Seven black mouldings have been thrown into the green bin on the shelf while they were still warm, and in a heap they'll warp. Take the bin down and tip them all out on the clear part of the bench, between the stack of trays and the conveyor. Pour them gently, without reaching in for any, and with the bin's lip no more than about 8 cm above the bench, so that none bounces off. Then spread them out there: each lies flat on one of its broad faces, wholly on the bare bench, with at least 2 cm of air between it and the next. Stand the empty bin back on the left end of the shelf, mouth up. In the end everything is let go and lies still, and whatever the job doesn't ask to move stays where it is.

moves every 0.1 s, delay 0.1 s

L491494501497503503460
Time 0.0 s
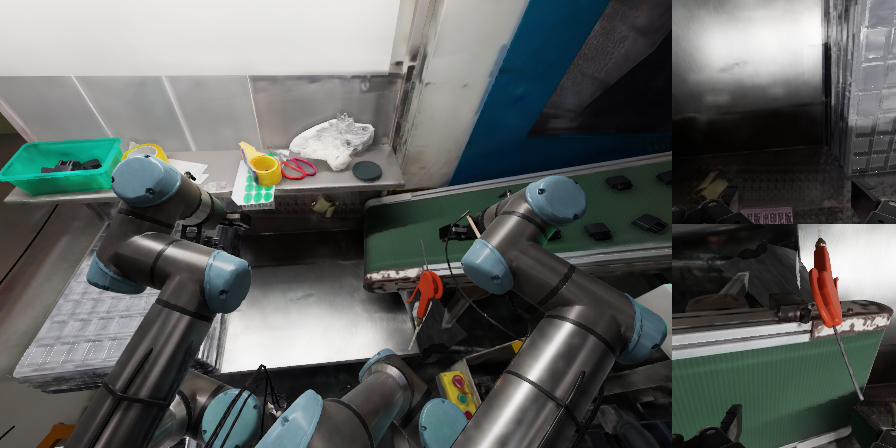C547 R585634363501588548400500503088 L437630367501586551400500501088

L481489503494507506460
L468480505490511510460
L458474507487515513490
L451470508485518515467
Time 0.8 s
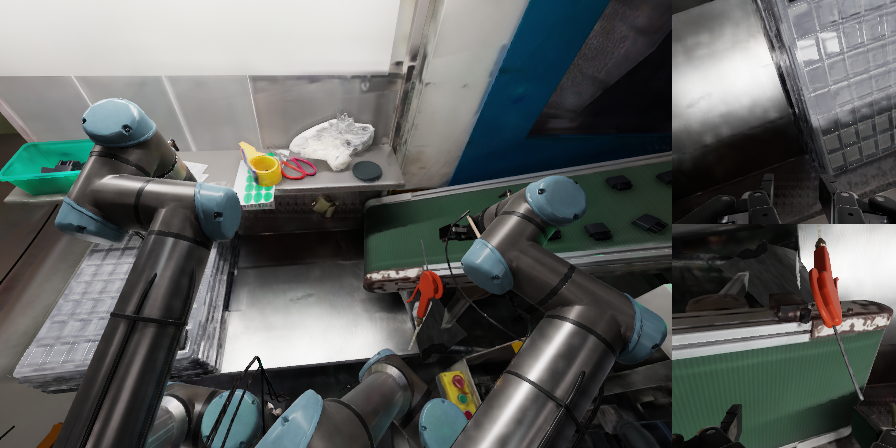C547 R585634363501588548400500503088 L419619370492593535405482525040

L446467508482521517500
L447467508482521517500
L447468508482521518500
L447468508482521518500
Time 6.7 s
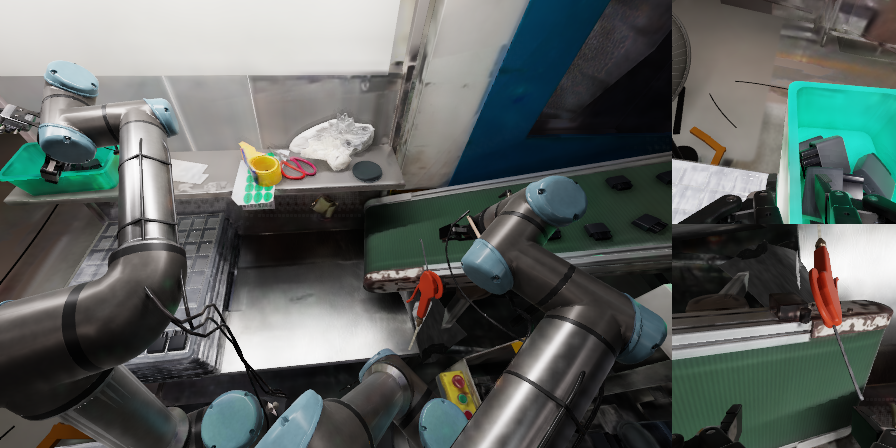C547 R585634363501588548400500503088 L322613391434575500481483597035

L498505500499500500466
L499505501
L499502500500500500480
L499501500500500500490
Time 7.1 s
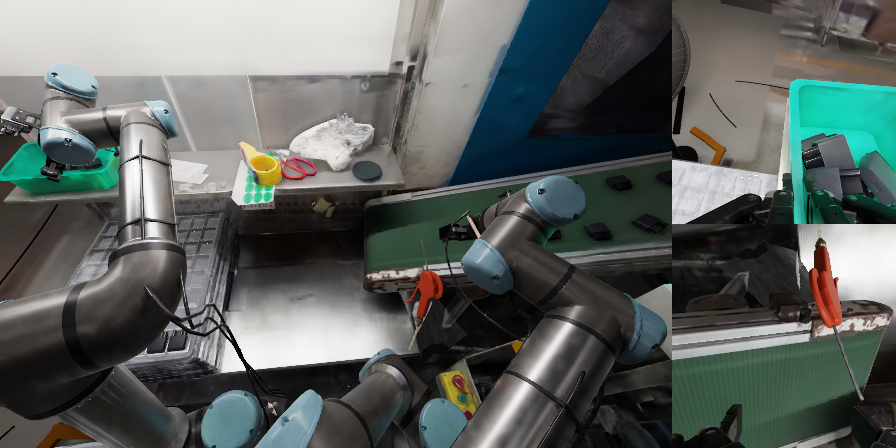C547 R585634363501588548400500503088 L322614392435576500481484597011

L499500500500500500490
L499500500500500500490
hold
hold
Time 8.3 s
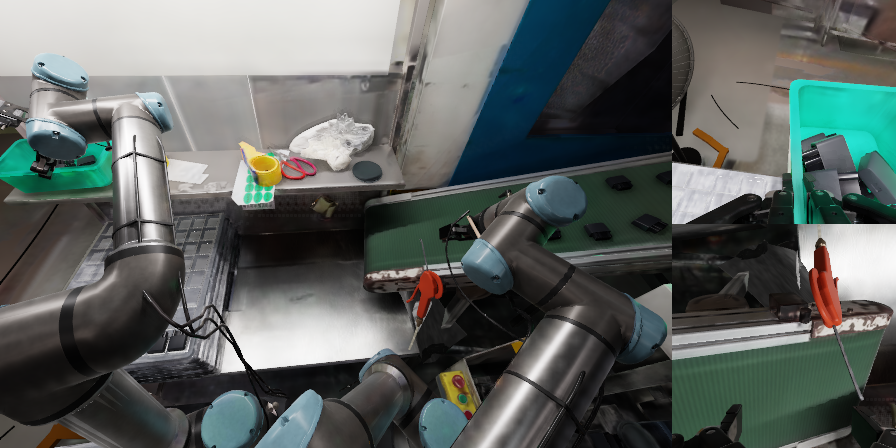C547 R585634363501588548400500503088 L323608387435576500482485597011

L518457443501505497490
L519457440501505497490
L520457437501505497490
L521452431501506497490
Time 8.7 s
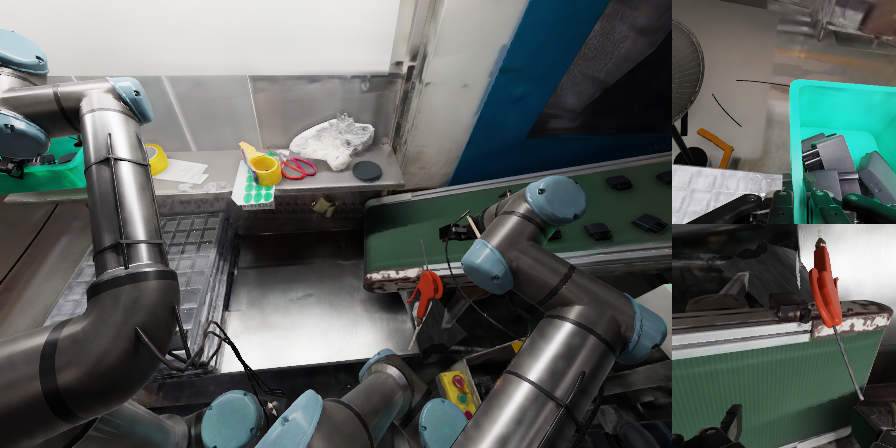C547 R585634363501588548400500503088 L327597372438578503486485598011

L517461444501504497490
L518458441501505497490
L518459442501505497490
L519458439501505497490
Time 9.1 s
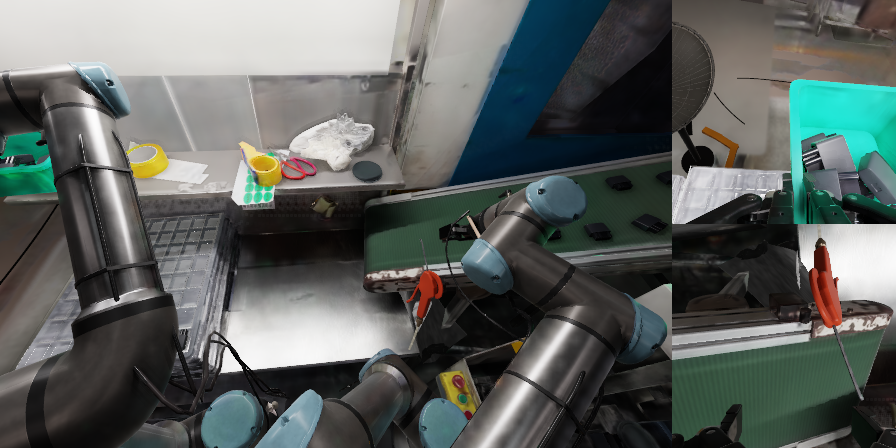C547 R585634363501588548400500503088 L331586355440580506490485598011

L515466452501504498490
L511476467501503499490
L507485481
L504491490
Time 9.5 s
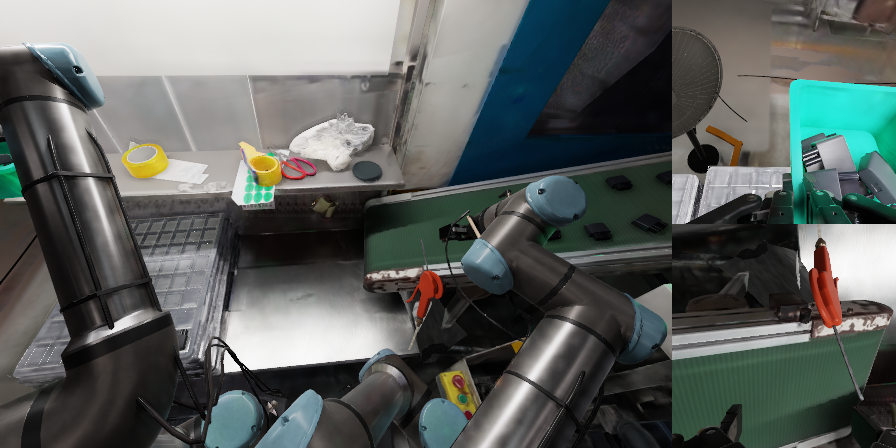C547 R585634363501588548400500503088 L334579345442581508493485599011

L503494495
L502495497
L501496498
L501498499
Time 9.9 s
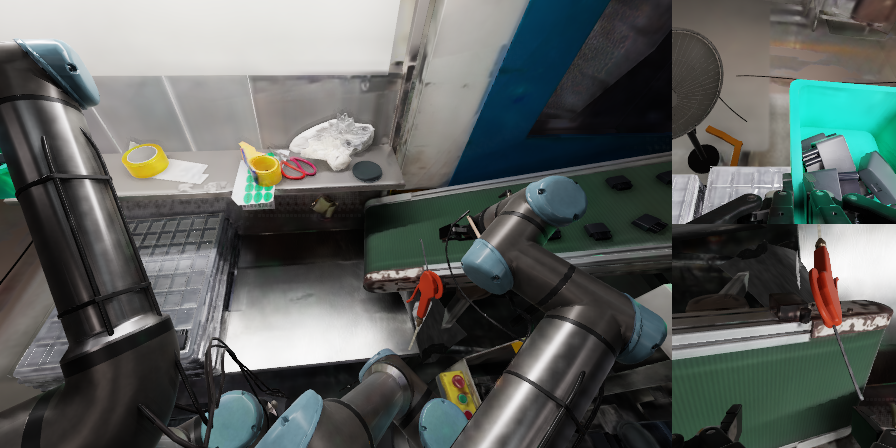C547 R585634363501588548400500503088 L334578344442581509493485599011

hold
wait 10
L507502501
L527507504501503498490
L556516507502507495490
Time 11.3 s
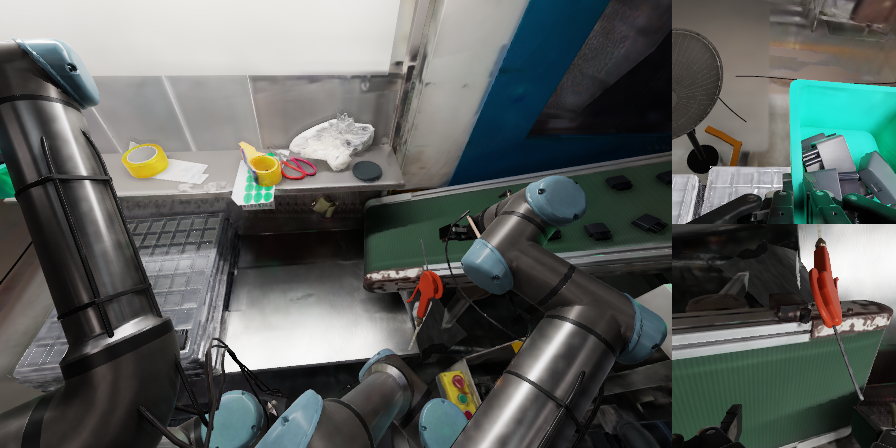C547 R585634363501588548400500503088 L335578344442581509493484598011

L589528505503511492490
L618544500503515489490
L599539497502513491490
L610552487501515489490
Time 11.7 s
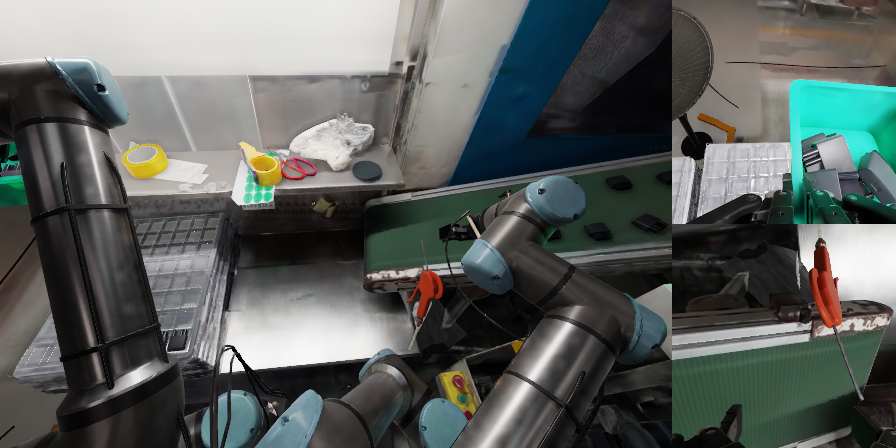C547 R585634363501588548400500503088 L353584345447584515500482598011

L614566475500516488490
L591555477499513490490
L594569467498515489490
L589580459497515489490
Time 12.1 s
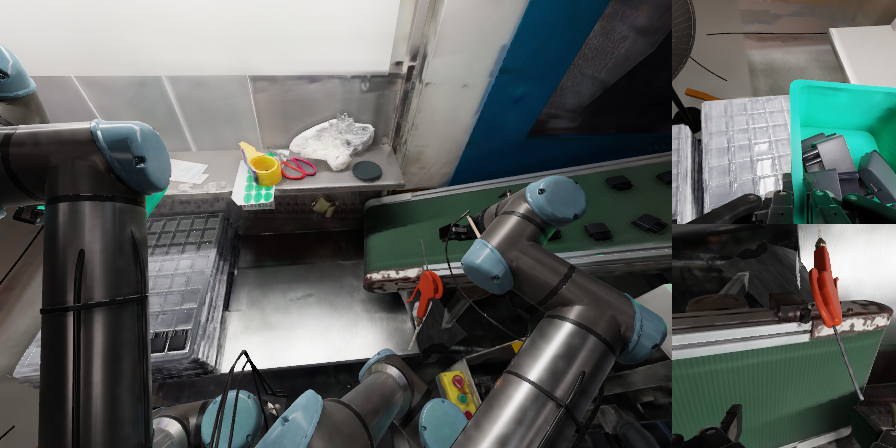C547 R585634363501588548400500503088 L379597341457588521511482598011

L569566465497512491490
L565574461496512491490
L555575461496512492490
L548573463496511492490
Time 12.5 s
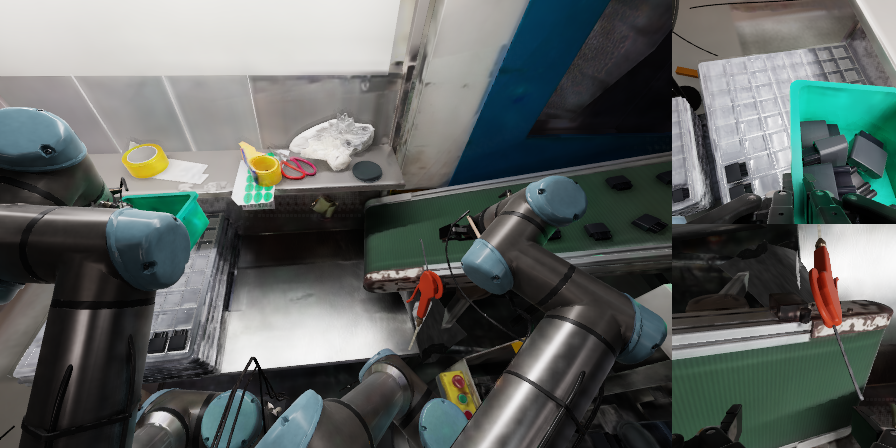C547 R585634363501588548400500503088 L397614332467592523520483596011

L536561469496509494490
L523543478497506496490
L513526486498504498490
L507514492
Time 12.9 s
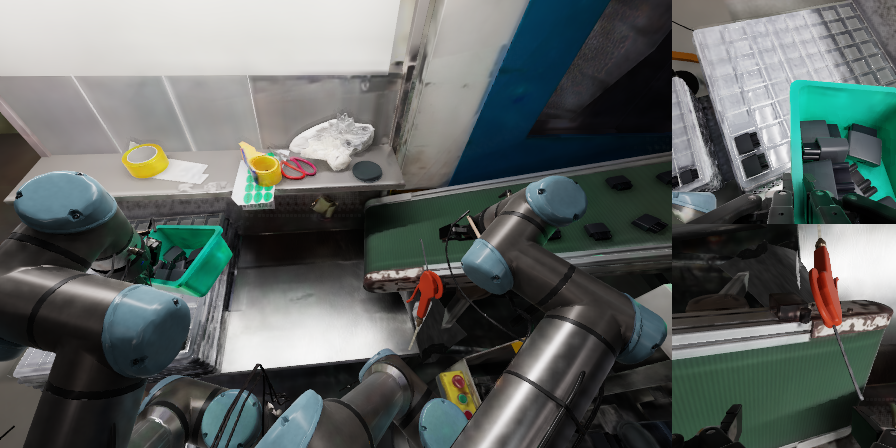C547 R585634363501588548400500503088 L407630323474594522527485595011

L503507496
L502503498
L501502498
hold
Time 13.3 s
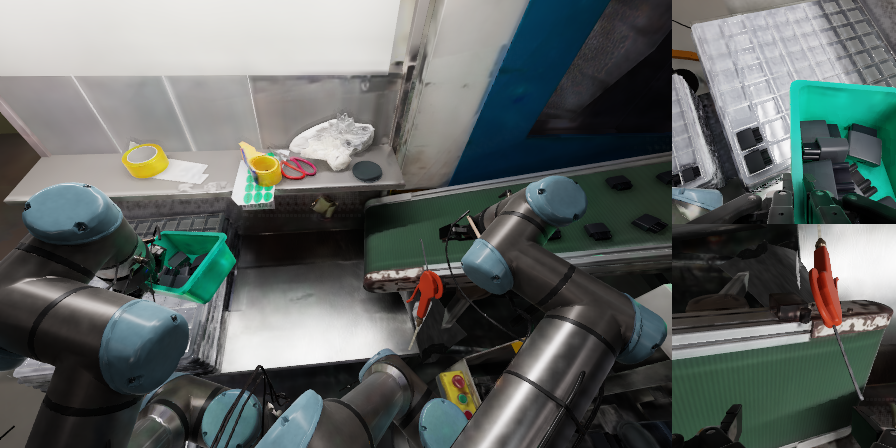C547 R585634363501588548400500503088 L408631323474594522528485595011

hold
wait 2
L503503506500500499490
L513514521500500498490
L528530541500501496490
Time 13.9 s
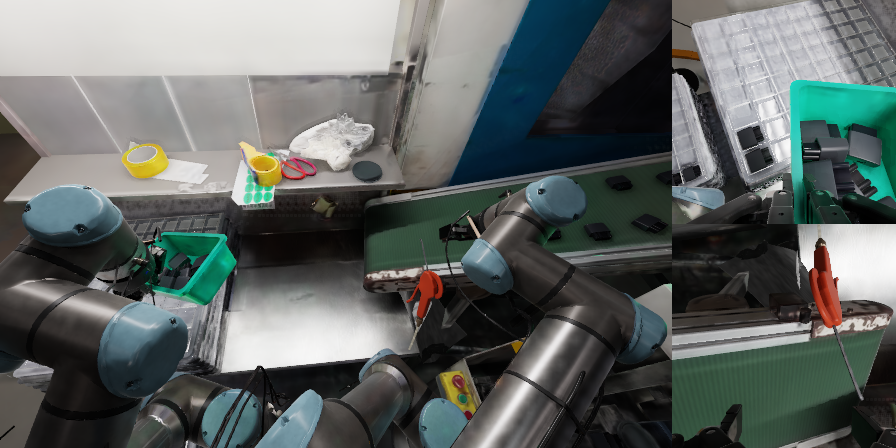C547 R585634363501588548400500503088 L408632323475594522528485595011

L547552562500503494490
L566574577499504492490
L557563563499503493490
L570578564498504492490
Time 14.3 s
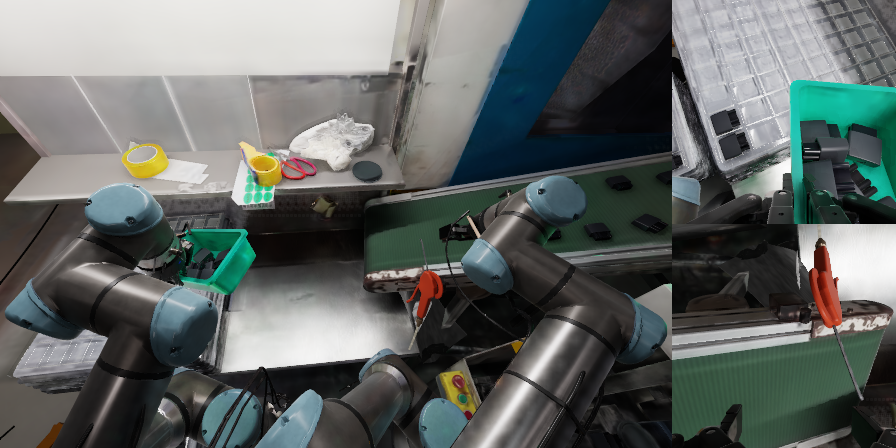C547 R585634363501588548400500503088 L418642335479595522529484594011

L580592558497504491490
L566576544498504493490
L575589539497504492490
L579596528497504492490
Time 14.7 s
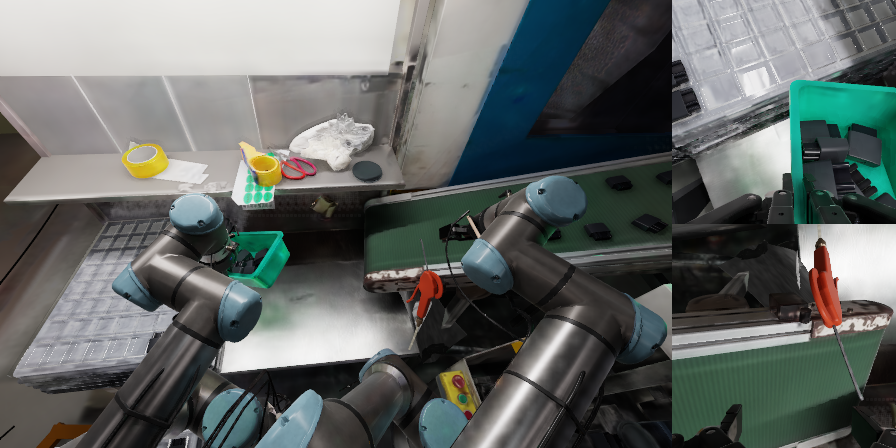C547 R585634363501588548400500503088 L436662349486597521531484594011

L563578519497503494490
L564583511496503494490
L559580503496503494490
L553575498496503495490
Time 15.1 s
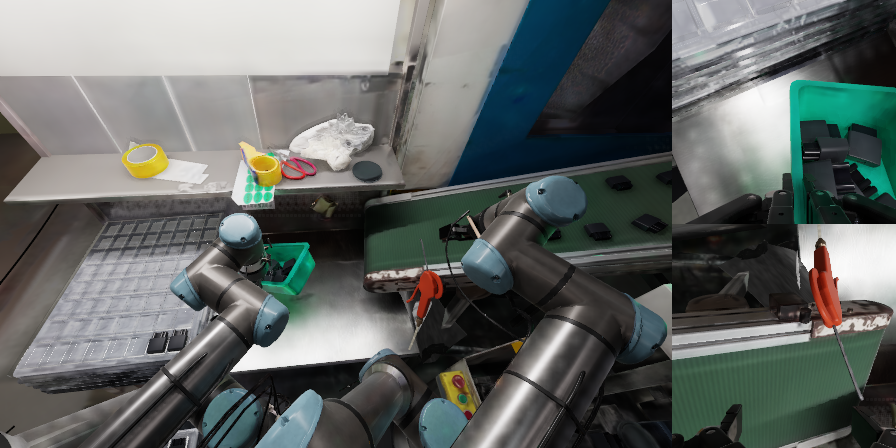C547 R585634363501588548400500503088 L452682354493598518533485593011

L542561495497502496490
L528541495498502497490
L516524496
L508512498
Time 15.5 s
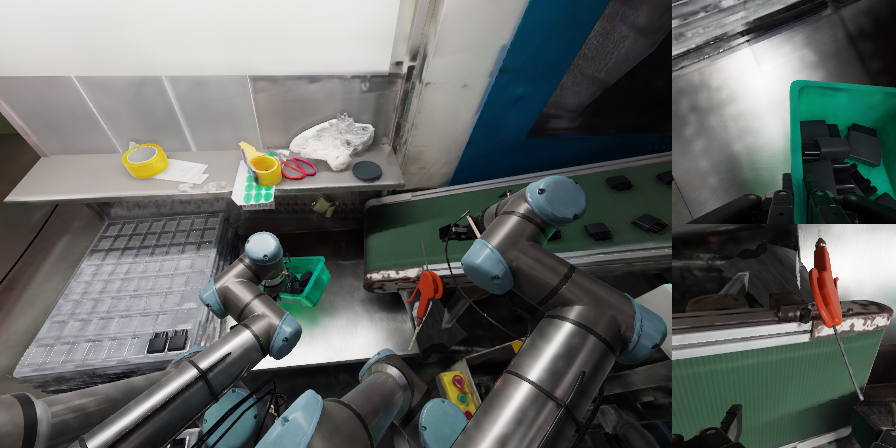C547 R585634363501588548400500503088 L463697353496599516534487593011

L504506499
L502503500
hold
hold
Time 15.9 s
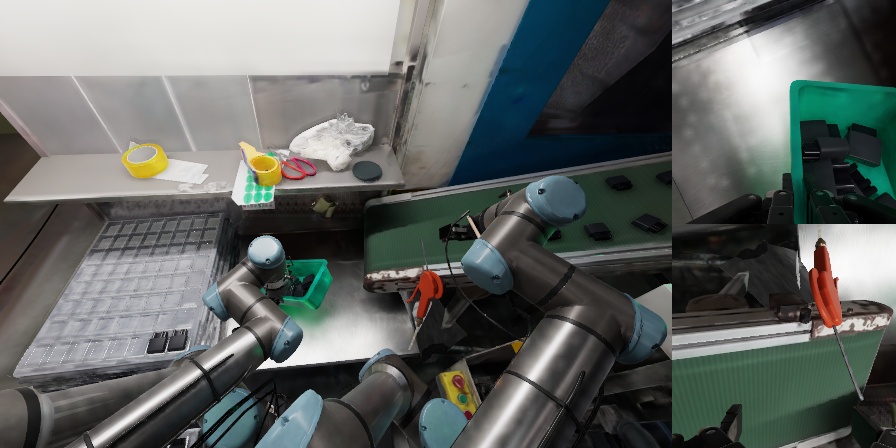C547 R585634363501588548400500503088 L464700352497599515535487593011

hold
hold
hold
L497503501497500495490
L495506503495500489490
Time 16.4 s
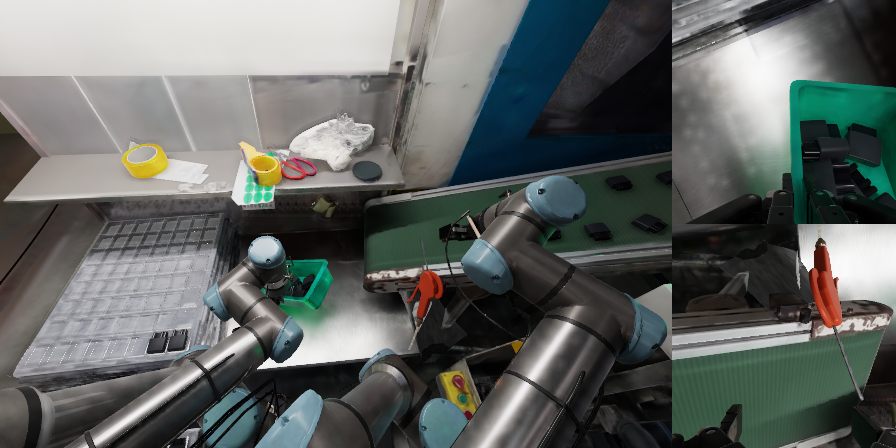C547 R585634363501588548400500503088 L465700353498599515535487593011

L492510504492500482490
L490512505490500477490
L487511507489500474490
L486508508488500472490
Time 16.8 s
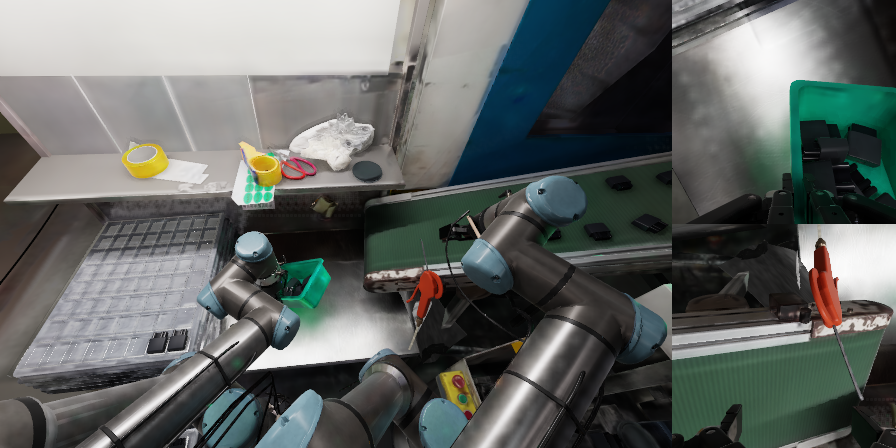C547 R585634363501588548400500503088 L463703353512599507533489594011

L484506509488499470490
L483503510488499470490
L482502510488499470490
L481502511489499472490
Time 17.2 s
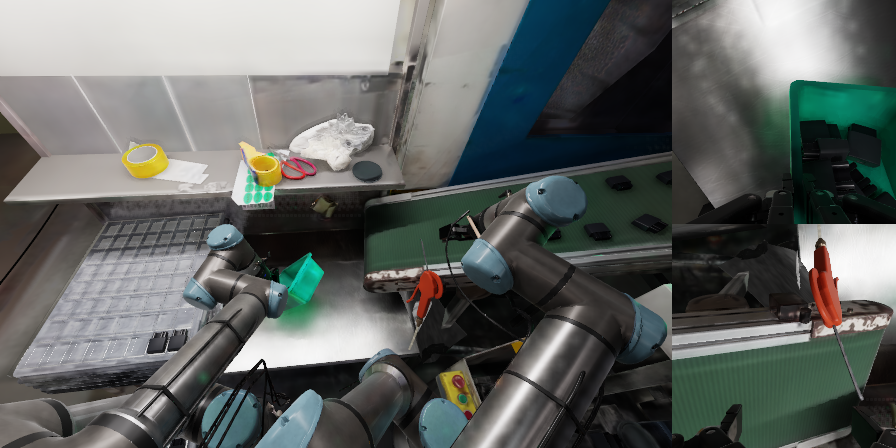C547 R585634363501588548400500503088 L460705355532595497531493595011

L481502510489499473490
L480502510490499474490
L481502510490500476490
L481502510490500477490
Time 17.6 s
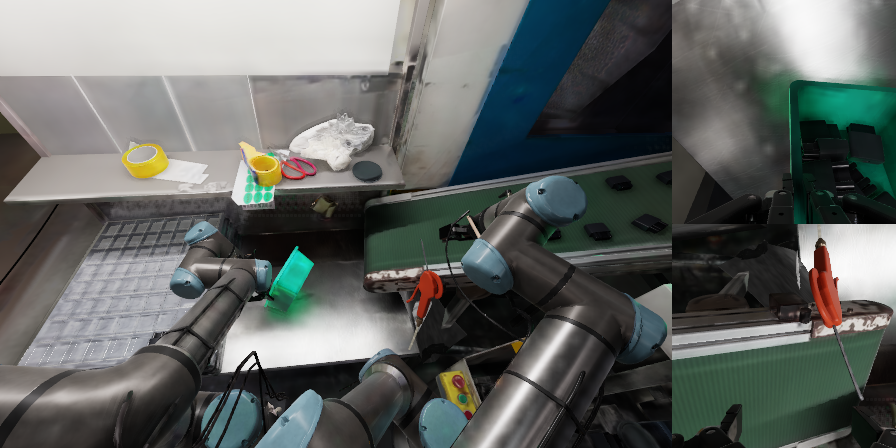C547 R585634363501588548400500503088 L455706357555583487529496596011

L489501506492500480490
L498499502493499484490
L506498498495499487490
L513496495496499489490
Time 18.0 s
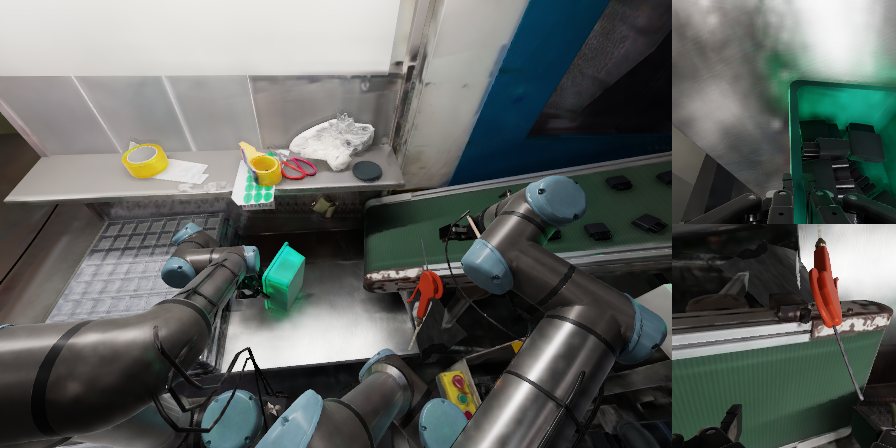C547 R585634363501588548400500503088 L453706358567572481529499596011

L517496493496500491490
L519496492496500491490
L520496490496500492490
L521497490496500492490
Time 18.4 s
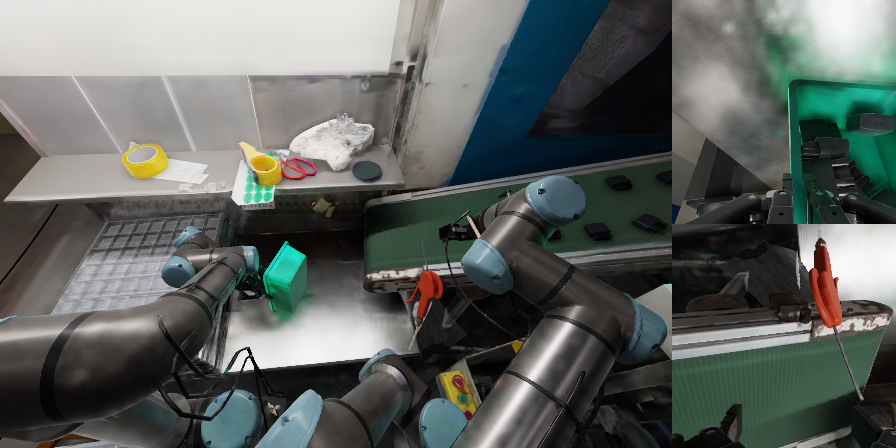C547 R585634363501588548400500503088 L457705357572566479528500596011

L521497490496500492490
L522497490496500492490
L522497490496500492490
L522497490496500492490
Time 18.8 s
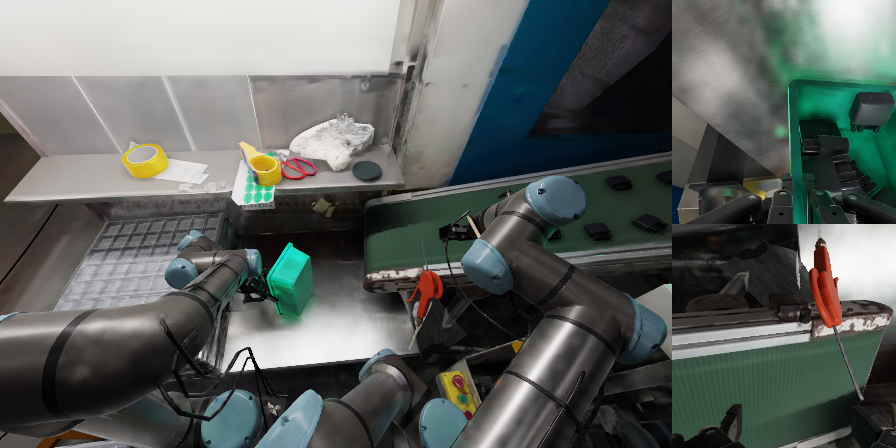C547 R585634363501588548400500503088 L461705354576561477528501596011

L521497490496500492490
L521498490497500492490
L521498490497500492490
L521498490497500492490
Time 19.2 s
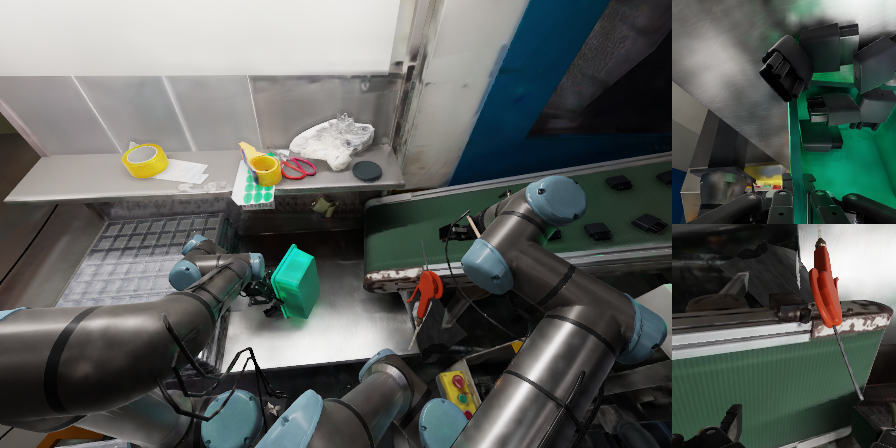C547 R585634363501588548400500503088 L467704352580555475529502596011

L521498490496500492490
L521498490496500492490
L522499490496500491490
L522499490496500491490
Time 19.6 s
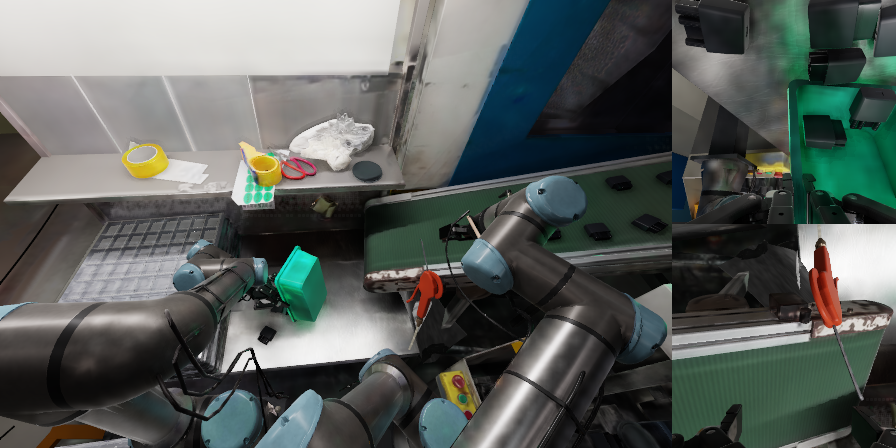C547 R585634363501588548400500503088 L471704350583549474529503596011

L522499490496500492490
L521499490496500492490
L521499490496500492490
L520499490496500492490
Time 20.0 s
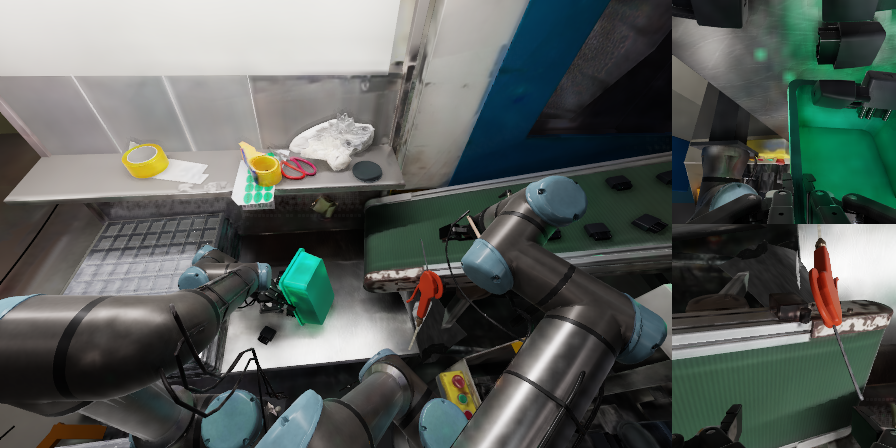C547 R585634363501588548400500503088 L476703347586543472529504596011

L516500492497500494490
L515500492497500494490
L514500493498500495490
L513500494498500495490
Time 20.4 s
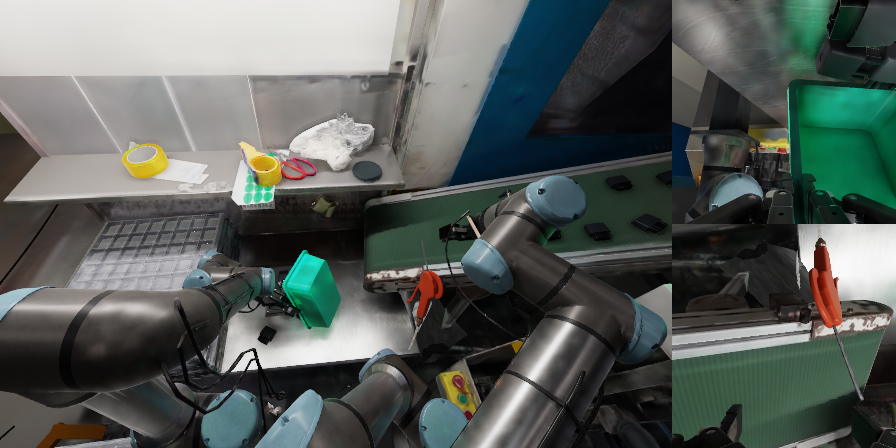C547 R585634363501588548400500503088 L481703345588536471529505595011

L510500495498500496490
L508493496
L507486497
L506479497
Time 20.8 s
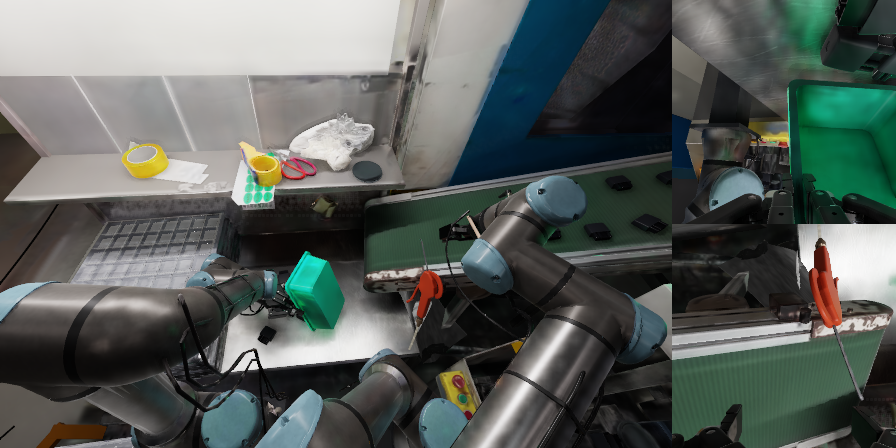C547 R585634363501588548400500503088 L483703344589534470529506595011

L506474497
L504478498
L503484499
L502490500
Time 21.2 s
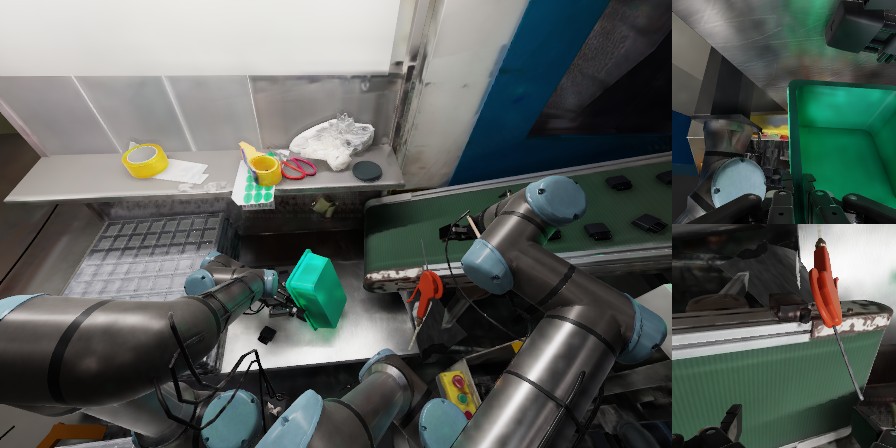C547 R585634363501588548400500503088 L484698343590533470529506595011

L501494500
L501497501
L500498501
hold
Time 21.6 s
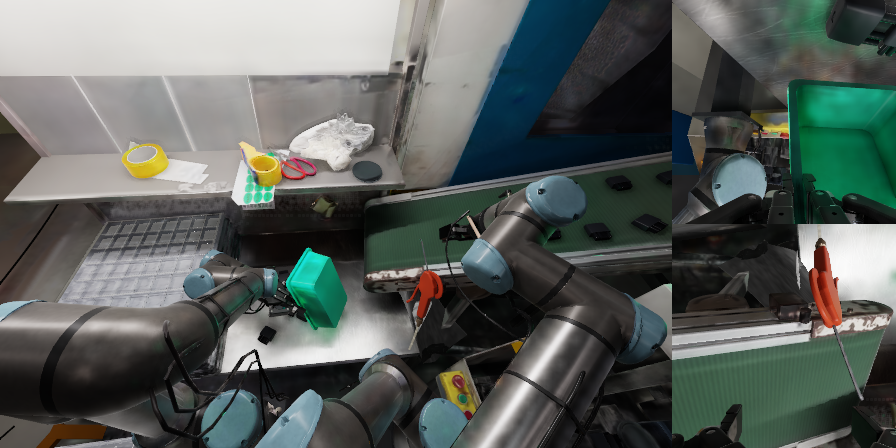C547 R585634363501588548400500503088 L484697343590533470529506595011

hold
hold
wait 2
L497486498503500506490
L495473496506500512490
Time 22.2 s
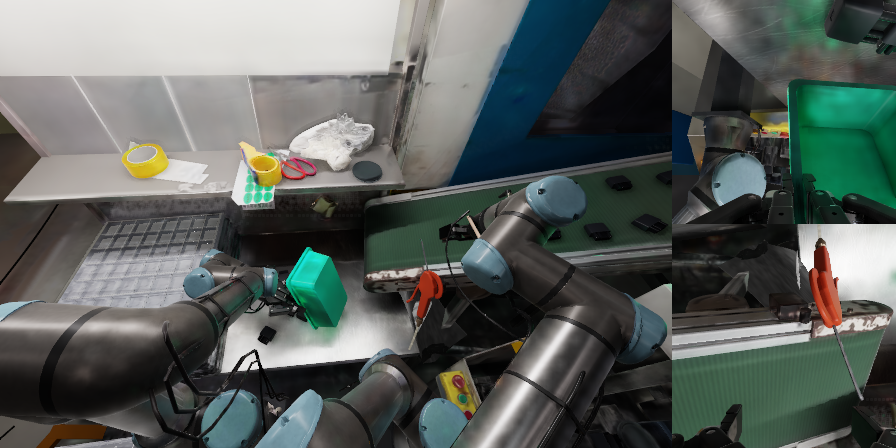C547 R585634363501588548400500503088 L484696343590533470529506595011

L491457494509500520490
L489446492511500525490
L483439492512499528490
L479434492513499530490
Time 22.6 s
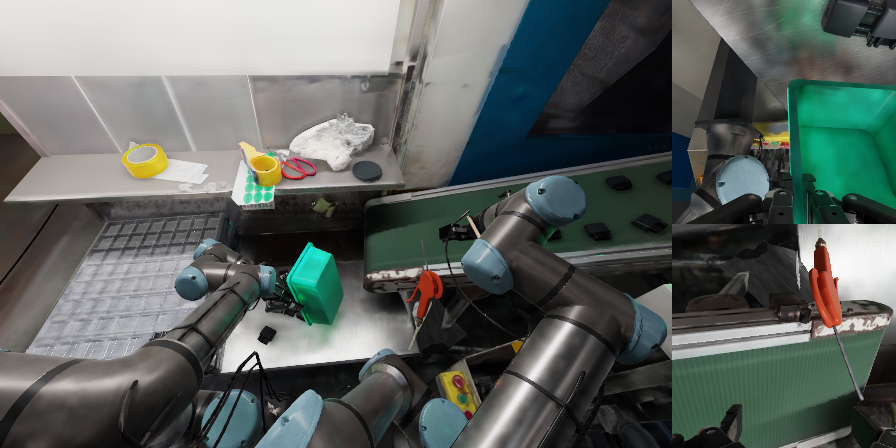C547 R585634363501588548400500503088 L482685342583549473529503596011

L470432492512498531490
L462430492512497531490
L451430493510496531490
L441431494509495531490
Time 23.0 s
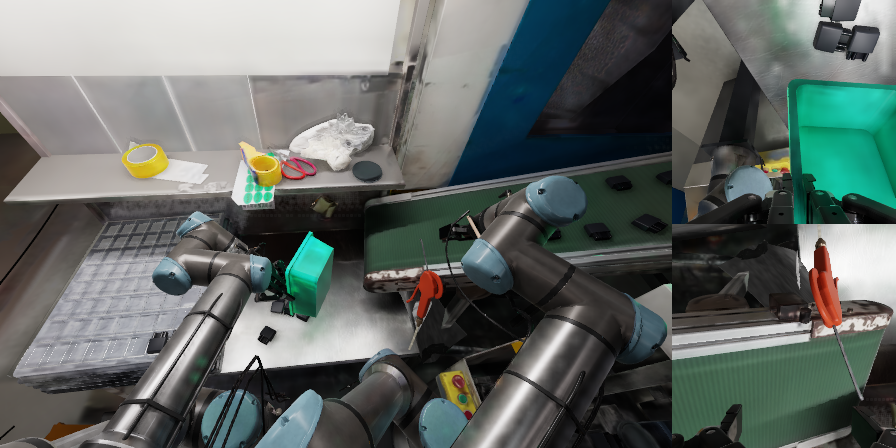C547 R585634363501588548400500503088 L475669340568571481527500596011

L452448495507496523490
L444452496505495521490
L438454498504494520490
L429453499503492521490
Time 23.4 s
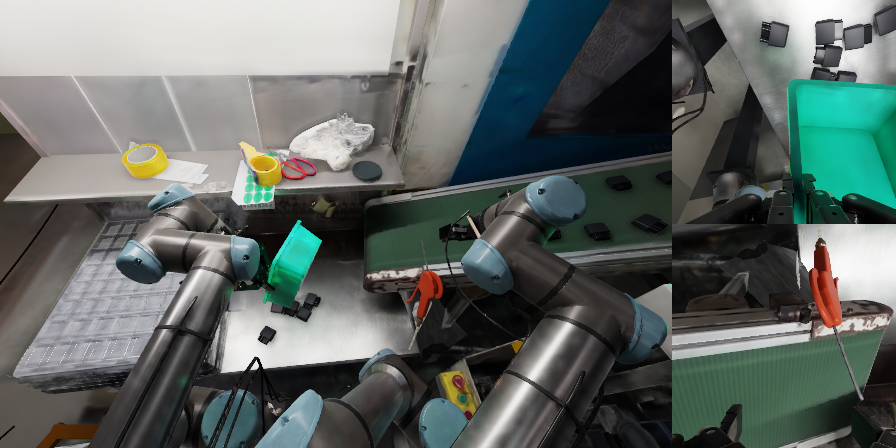C547 R585634363501588548400500503088 L462656340552584488524499597011

L421451499502491522490
L438462499502493517490
L436462499501493518490
L433461499501493518490
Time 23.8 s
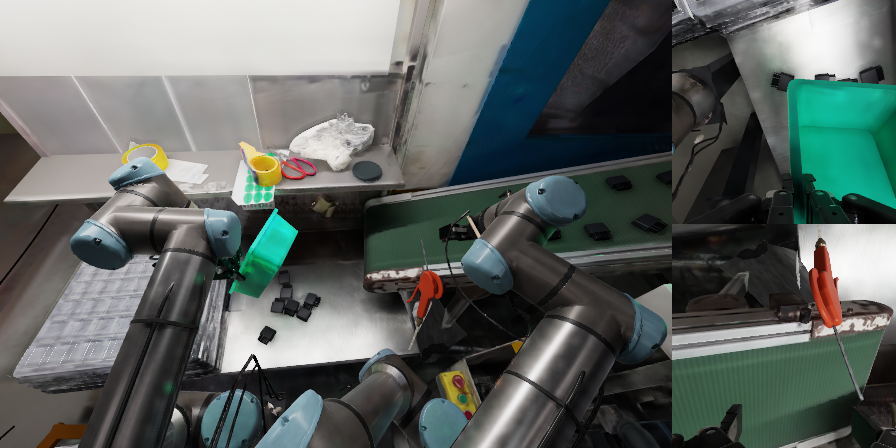C547 R585634363501588548400500503088 L447646340540591493518500598011

L426457500502492520490
L420453500502491522490
L437463500502493518490
L435462499501493518490
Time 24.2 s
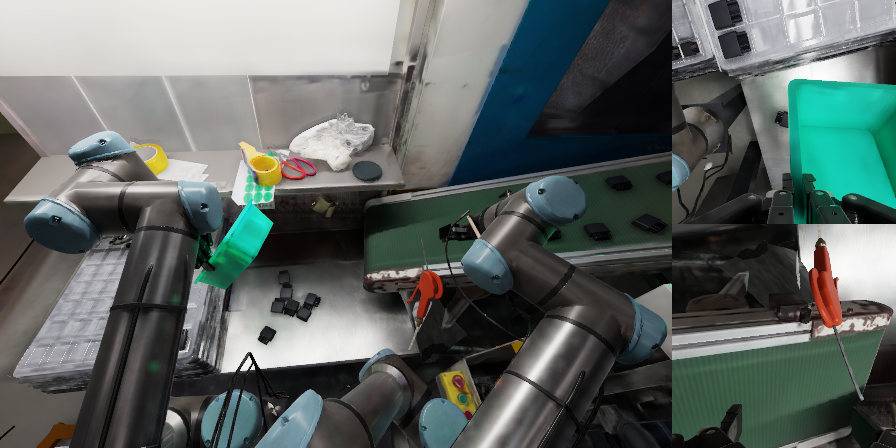C547 R585634363501588548400500503088 L430636340525597497512500599011

L433460499501492519490
L426456500502492521490
L420453500502491523490
L437463500502493518490
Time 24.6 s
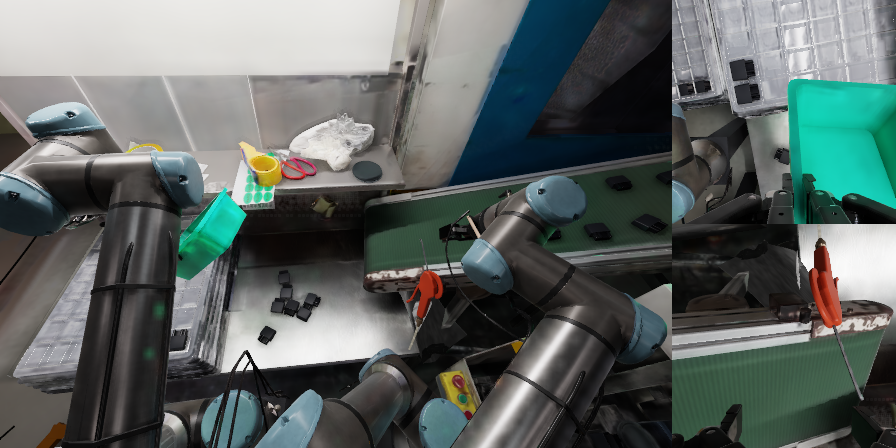C547 R585634363501588548400500503088 L414626341510600500506500600011

L435462499502493518490
L433460499502492519490
L426456500502491521490
L420452500502491522490
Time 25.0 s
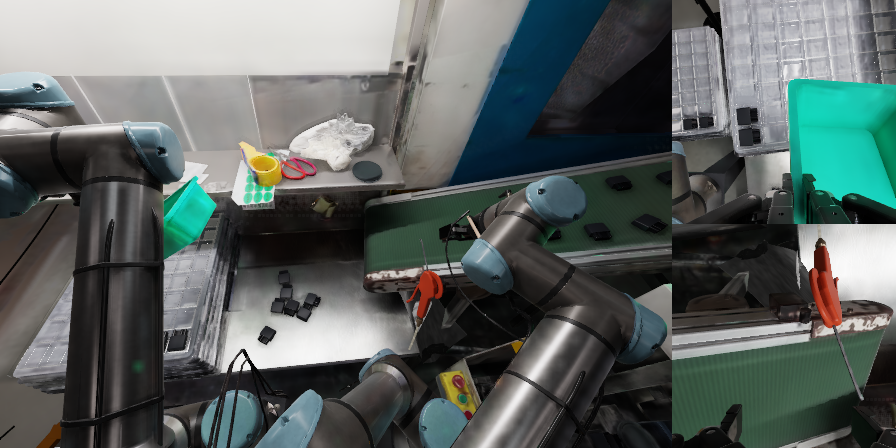C547 R585634363501588548400500503088 L396615341492600502499498600011

L437462500501493518490
L435461499501493518490
L433460499501492519490
L426455499502492520490
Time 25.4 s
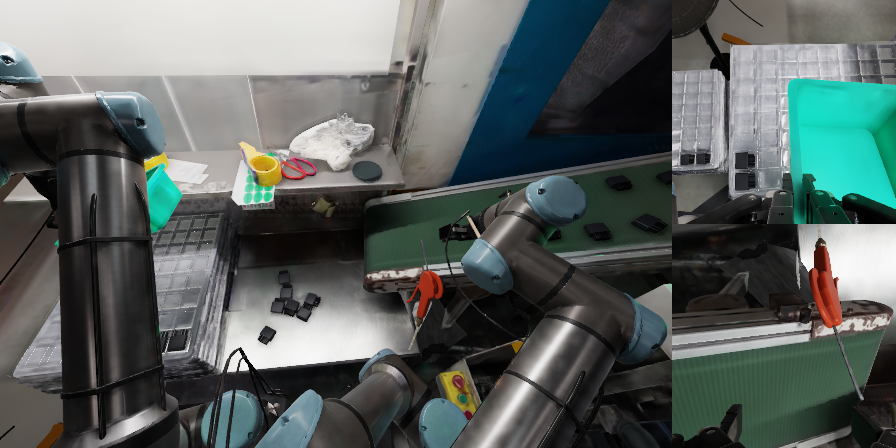C547 R585634363501588548400500503088 L379605342476597503493495600011

L419451500502491522490
L437462500502493517490
L435460500502493517490
L433459500502493518490
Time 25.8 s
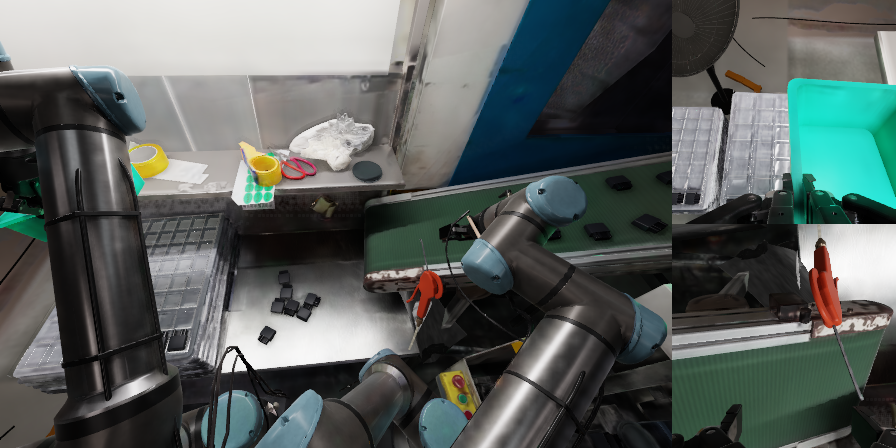C547 R585634363501588548400500503088 L362595342460592503487492599011

L426455500502492519490
L420451500502491521490
L437462499501493516490
L443465499501494515490
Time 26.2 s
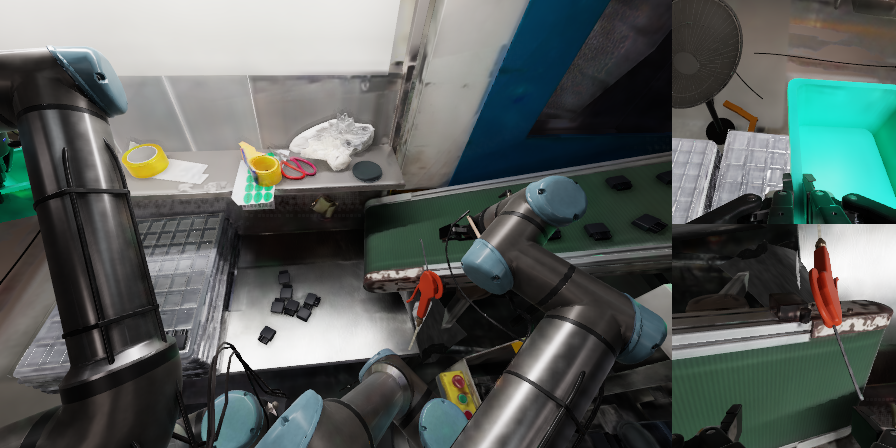C547 R585634363501588548400500503088 L345584343446584502483487598011

L449469499501495513490
L462477500501496510490
L474484500501497507490
L484491500500498504490
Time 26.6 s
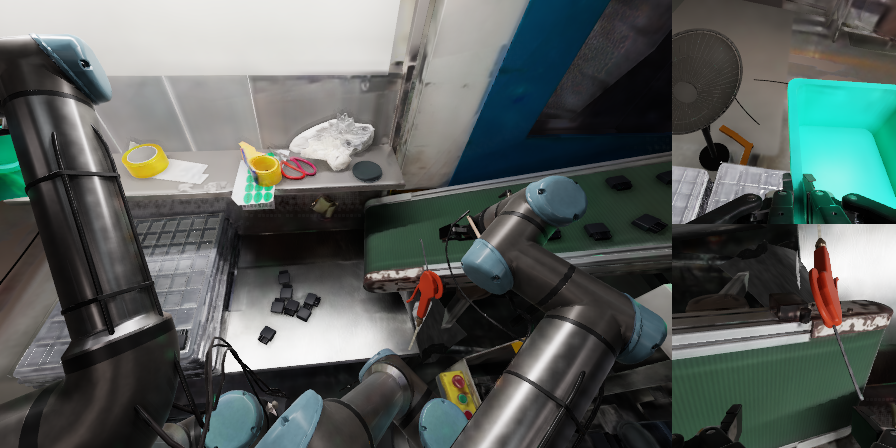C547 R585634363501588548400500503088 L335578343439579501481485597011

L492496500
L495498500
L497499500
hold
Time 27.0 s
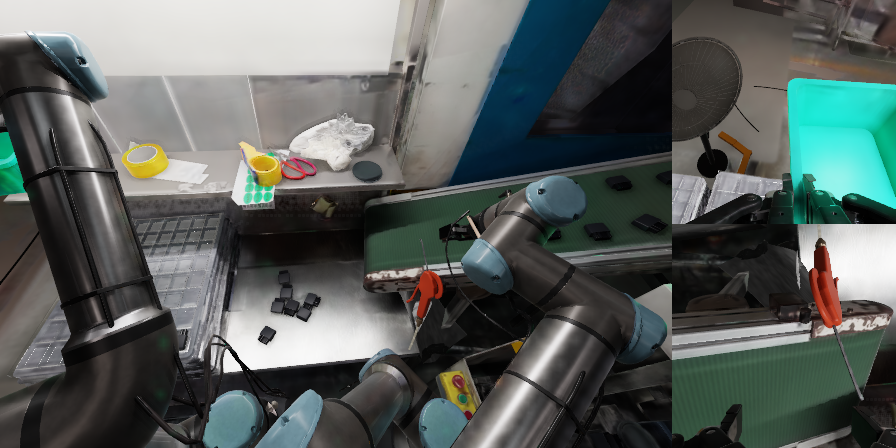C547 R585634363501588548400500503088 L332576343437578500480484597011

hold
hold
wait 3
L490516531
L470556598500500502490
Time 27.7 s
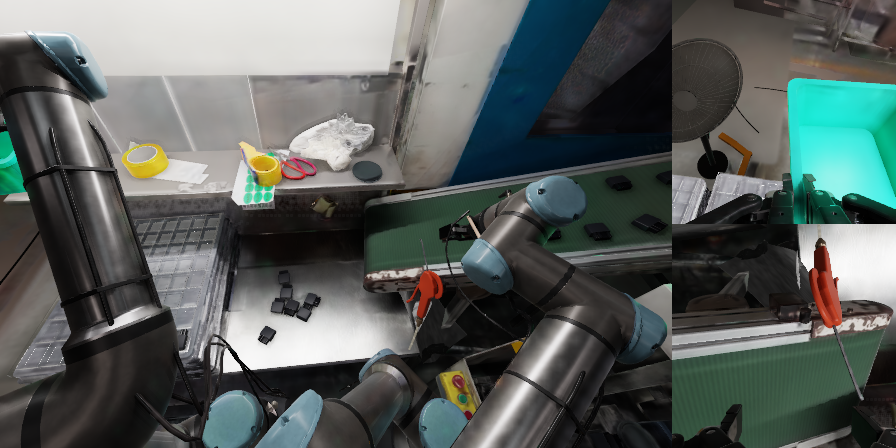C547 R585634363501588548400500503088 L332576343437578500480484597011

L471555596
L463594646
L473577615
L482560587
